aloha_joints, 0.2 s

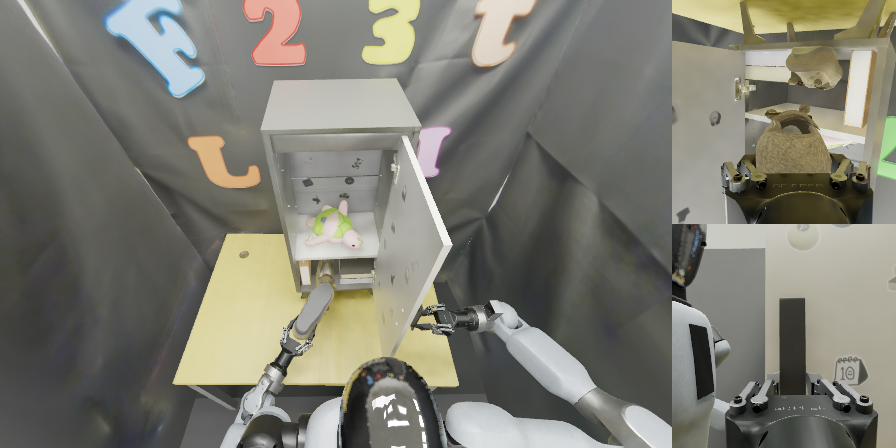R joints -23 -3 -29 114 94 18 -76, 278 -157 498, -7 98 17, 100 7 0, 30. L joints 118 -63 -39 -125 150 21 -20, 368 174 279, 87 -49 11, 50 87 -6, 79. Camera -40 72 1266, 67 -1 -74, -1 -100 0
[2.064, -1.106, -0.678, -2.176, 2.625, 0.365, -0.341, 0.77, -0.407, -0.047, -0.509, 1.987, 1.640, 0.319, -1.326, 0.30]

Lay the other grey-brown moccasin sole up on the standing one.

[2.071, -1.116, -0.681, -2.202, 2.680, 0.355, -0.316, 0.37, -0.406, -0.048, -0.508, 1.982, 1.642, 0.319, -1.318, 0.00]
